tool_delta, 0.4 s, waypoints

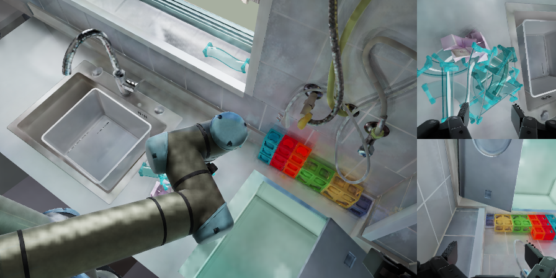R 316 527 40, 30 87 38, -82 3 57, 88. L -58 800 368, -32 92 23, -65 -39 65, 58. Camera 1156, 0 88 47, 100 0 0

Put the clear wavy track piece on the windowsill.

L529476532495503514501
